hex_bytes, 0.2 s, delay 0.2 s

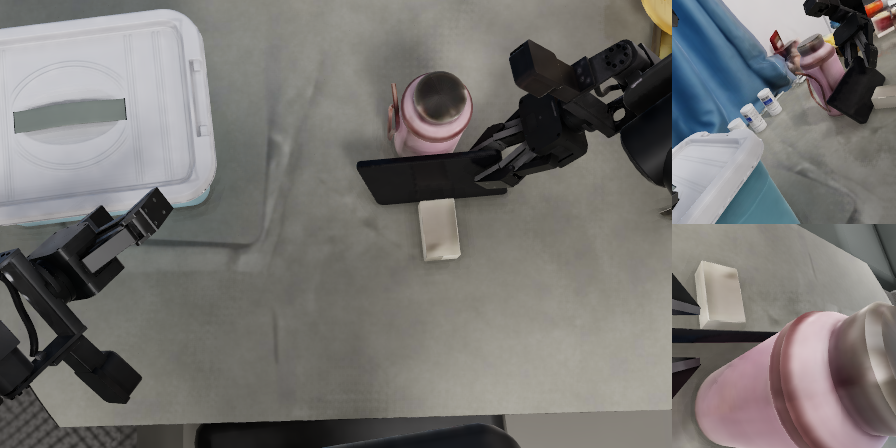R 185 1029 266, -68 66 -31, -9 34 94, 33. L -192 843 183, 53 44 72, -65 76 1, 106. Camera 1092, 0 98 18, 100 0 0

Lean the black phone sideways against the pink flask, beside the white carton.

7FD7F46A07FF7FF802AF5800800800800800800000
